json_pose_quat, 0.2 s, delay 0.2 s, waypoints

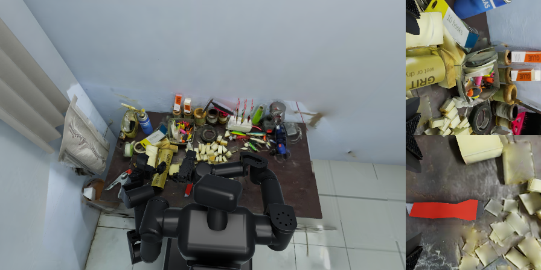R 264 158 62, 0 2 -100, -18 -98 -2, 80. L 374 334 143, 79 -21 -57, -26 -97 0, 82. Camera -120 46 1336, 49 3 -87, 8 -100 1
{"right": {"position": [0.264, 0.158, 0.062], "rotation": [0.011, -0.996, 0.092, 0.000], "gripper": 0.080}, "left": {"position": [0.374, 0.334, 0.143], "rotation": [0.061, 0.879, -0.115, 0.458], "gripper": 0.082}}

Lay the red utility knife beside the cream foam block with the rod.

{"right": {"position": [0.273, 0.144, 0.035], "rotation": [0.010, -0.996, 0.090, 0.001], "gripper": 0.046}}
